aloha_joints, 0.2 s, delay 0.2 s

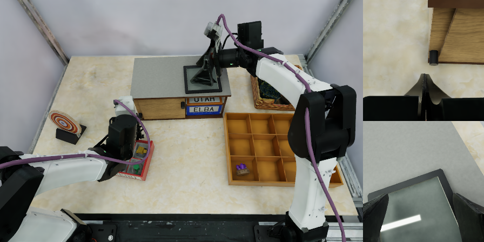R joints 14 124 105 -16 -59 -25, 501 -42 183, 21 94 -28, 96 -25 -12, 87. L joints -31 90 29 34 -33 -15, 363 181 68, 92 6 -39, 7 -100 0, 0. Camera -5 -5 709, 50 2 -87, 0 -100 -2
[-0.541, 1.574, 0.504, 0.600, -0.572, -0.265, 0.00, 0.245, 2.171, 1.834, -0.272, -1.034, -0.429, 1.00]

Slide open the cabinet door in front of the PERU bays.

[-0.473, 1.666, 0.499, 0.742, -0.472, -0.201, 0.00, 0.255, 2.132, 1.739, -0.269, -1.033, -0.411, 1.00]
